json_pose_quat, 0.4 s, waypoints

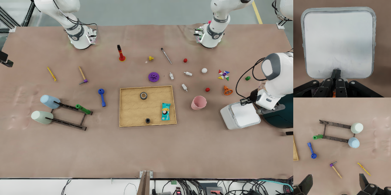R 537 -529 501, -8 -1 -100, -4 -100 1, 85. L 581 581 145, -2 0 -100, 24 -97 0, 0. Camera 829 28 933, -34 -2 -94, 0 100 -2
{"right": {"position": [0.537, -0.529, 0.501], "rotation": [0.005, 0.999, -0.022, -0.039], "gripper": 0.085}, "left": {"position": [0.581, 0.581, 0.145], "rotation": [0.001, -0.992, -0.122, 0.009], "gripper": 0.000}}

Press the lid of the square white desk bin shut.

{"left": {"position": [0.588, 0.580, 0.135], "rotation": [0.000, -0.991, -0.131, 0.000]}}
